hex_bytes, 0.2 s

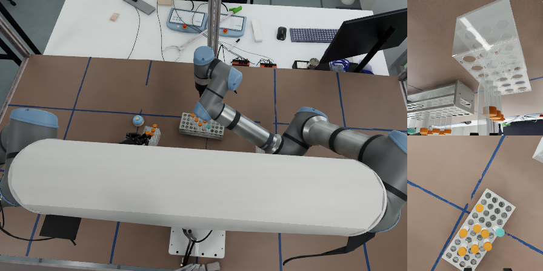R 4 1072 673, 0 100 0, 40 0 -92, 36. L -280 1227 557, 51 55 66, -79 1 61, 15. Camera 1394, 0 91 42, 100 0 0

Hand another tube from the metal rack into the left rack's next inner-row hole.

80E82685A8017FB960969862803846800800800FFF
